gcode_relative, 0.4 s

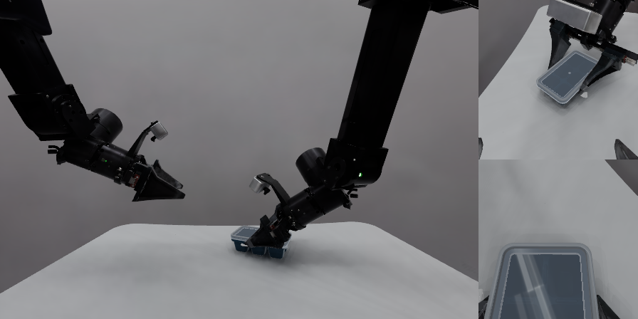R 417 -42 28, 33 75 -57, 92 -40 -1, 68. L 388 115 132, 27 -86 -43, -96 -28 -3, 88. Camera -36 -7 202, 100 0 -3, 0 -100 -1

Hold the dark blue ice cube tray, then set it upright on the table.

T1 G91 G1 X-0.2 Y1.2 Z8.7 A-0.1 B0.2 C1.5 S27.0
T2 G91 G1 X11.8 Y-13.9 Z-21.7 A-1.9 B0.7 C-6.4 S88.0
